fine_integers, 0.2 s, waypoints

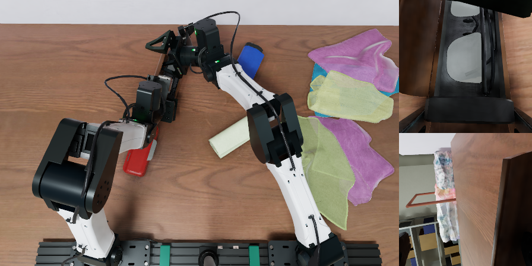R 556 154 106, 22 94 -27, -8 -26 -96, 91. L 450 138 23, 71 -16 -69, -22 -97 -1, 64. Camera 60 33 796, 34 -1 -94, 0 -100 1
55609,15447,10562,-18317,2240,-1452,9100,44985,13785,2291,27934,-3209,12015,6374

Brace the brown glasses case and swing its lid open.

55631,16685,10660,-18294,2193,-1507,9100,44986,13784,2293,27932,-3209,12016,5790
